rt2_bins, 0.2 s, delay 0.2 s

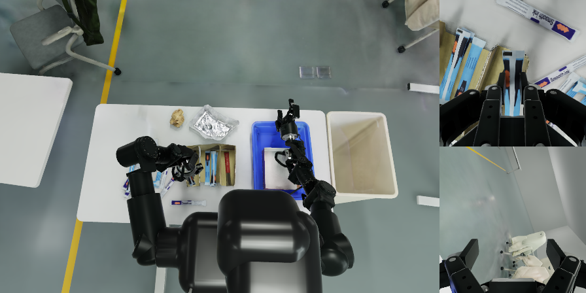R 597 -214 208, 99 6 -14, 16 -35 92, 87. L 266 195 125, -10 -1 -99, -45 89 4, 20. Camera 34 57 1351, 30 1 -95, 4 -100 0

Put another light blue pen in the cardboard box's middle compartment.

0 128 128 128 128 128 128 0 138 102 104 126 129 106 255
